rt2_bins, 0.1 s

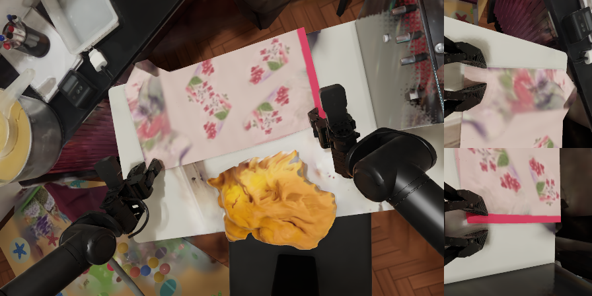R 403 -83 15, 47 10 -88, 22 -98 0, 31. L 253 440 14, 46 14 -88, 30 -95 0, 33. Camera 302 -14 884, 0 24 -97, -1 -97 -24

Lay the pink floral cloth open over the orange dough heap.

0 128 128 128 128 128 128 185 128 128 128 128 128 128 179
